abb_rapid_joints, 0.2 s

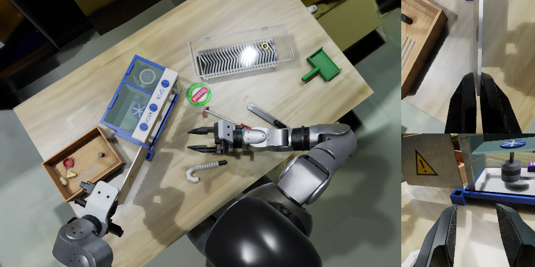R joints 9 -53 31 -27 42 -16 3, 234 -76 83, 76 64 -9, 63 -76 -16, 35. L joints -73 80 -48 -18 -29 59 -74, 270 160 132, 11 -35 -93, -96 -28 -1, 3. Camera 149 -13 835, 10 -12 -99, -76 -65 0
T_ROB_R: MoveAbsJ [9.3,-53.4,31.0,-26.7,42.2,-15.9,2.7], vmax, fine, tool0;
T_ROB_R: g_MoveTo 34.9;
T_ROB_L: MoveAbsJ [-73.2,79.9,-47.5,-17.7,-28.8,59.0,-74.0], vmax, fine, tool0;
T_ROB_L: g_MoveTo 2.9;

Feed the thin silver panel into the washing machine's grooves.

T_ROB_R: g_MoveTo 36.0;
T_ROB_L: MoveAbsJ [-72.9,80.1,-47.6,-17.6,-28.9,59.4,-74.0], vmax, fine, tool0;
T_ROB_L: g_MoveTo 0.0;
